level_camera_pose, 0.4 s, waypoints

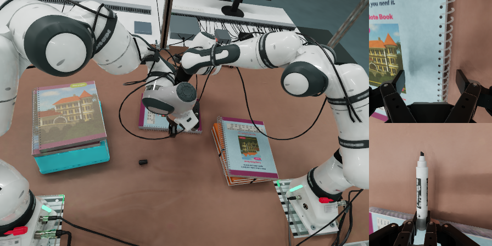R 89 842 836, -31 95 -7, 95 31 2, 16. L 94 841 630, -1 95 31, 3 31 -95, 79. Camera 865, 15 78 61, 98 -18 0
R522710459469595493595531502016 L524710407499595531503531405079

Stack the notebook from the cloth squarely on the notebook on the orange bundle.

R522710459469595493595531502000 L524710407499595531503531405078
